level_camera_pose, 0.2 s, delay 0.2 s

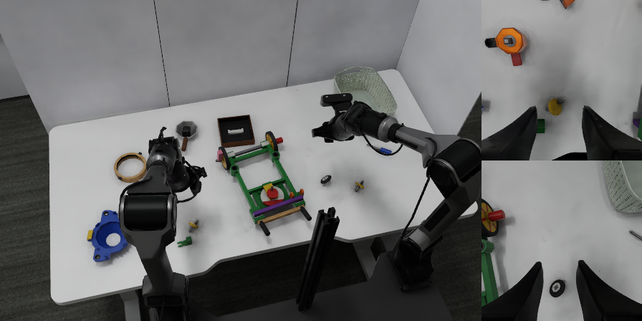R 252 1061 851, -8 87 49, 99 1 15, 30. L -147 1115 691, 10 99 7, 92 -12 36, 40. Camera 1231, 0 81 58, 100 0 0
R563765463492587549599501515030 L463779423510599507592488536040

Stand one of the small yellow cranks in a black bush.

R575761467495587549600501510031 L465781421502600501598498521041
